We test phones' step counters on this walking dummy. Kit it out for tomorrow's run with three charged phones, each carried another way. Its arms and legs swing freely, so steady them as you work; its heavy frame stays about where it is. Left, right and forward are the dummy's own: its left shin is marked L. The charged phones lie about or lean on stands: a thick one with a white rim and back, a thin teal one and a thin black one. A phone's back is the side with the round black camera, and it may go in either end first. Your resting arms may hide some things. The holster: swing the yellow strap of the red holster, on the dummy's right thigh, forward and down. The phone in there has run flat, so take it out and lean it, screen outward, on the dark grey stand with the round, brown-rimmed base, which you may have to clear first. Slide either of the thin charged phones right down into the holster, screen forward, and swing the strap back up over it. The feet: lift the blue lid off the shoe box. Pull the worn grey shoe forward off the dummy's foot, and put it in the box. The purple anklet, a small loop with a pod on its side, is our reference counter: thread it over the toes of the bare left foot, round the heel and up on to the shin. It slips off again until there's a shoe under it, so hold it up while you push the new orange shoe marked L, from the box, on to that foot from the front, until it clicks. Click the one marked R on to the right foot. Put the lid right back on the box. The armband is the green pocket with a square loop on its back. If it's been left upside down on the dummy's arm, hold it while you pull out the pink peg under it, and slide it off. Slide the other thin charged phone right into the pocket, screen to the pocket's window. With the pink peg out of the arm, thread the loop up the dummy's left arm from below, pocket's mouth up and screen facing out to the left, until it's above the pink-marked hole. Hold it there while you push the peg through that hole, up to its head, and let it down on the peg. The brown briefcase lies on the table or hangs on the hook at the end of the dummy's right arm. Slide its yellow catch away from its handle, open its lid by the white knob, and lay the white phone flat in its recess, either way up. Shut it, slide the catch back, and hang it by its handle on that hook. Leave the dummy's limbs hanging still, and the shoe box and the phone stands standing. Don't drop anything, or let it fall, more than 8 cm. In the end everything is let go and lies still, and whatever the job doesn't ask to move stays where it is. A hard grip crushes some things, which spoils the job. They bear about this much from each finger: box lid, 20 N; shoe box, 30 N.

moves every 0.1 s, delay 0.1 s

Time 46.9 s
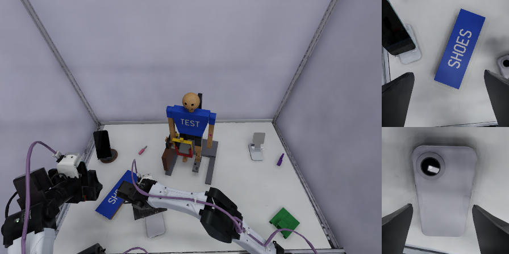C545 R455699316491596528595499532065 L402648324502561580600500497090

R528462501509492509488 L510501506502501500460
R524463507511490513493 L520502513505501499460
R531473507512489512500 L527503518506501499460
R532476510513489512500 L529507521507499498476
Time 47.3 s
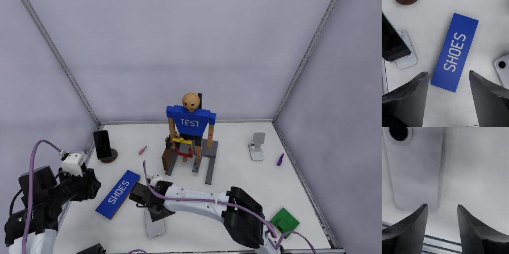C545 R469691313487595530592500540040 L407648326507558581600500491049

R529476512513489512500 L527508524508496498482
R527476511514489513500 L527507527510494497493
R515479512512492511500 L515505523508492498500
R517480511512492511500 L514503525508491498500
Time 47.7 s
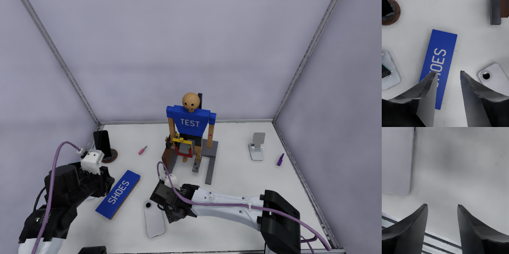C545 R482687313477591534587504548040 L420649332515552584599500483029

R519481511512491510500 L516501527509492498500
R531482509512490510500 L525505530510494497500
R522482509510492509500 L519508524507495498500
R518479509511491510500 L517505525509493497500
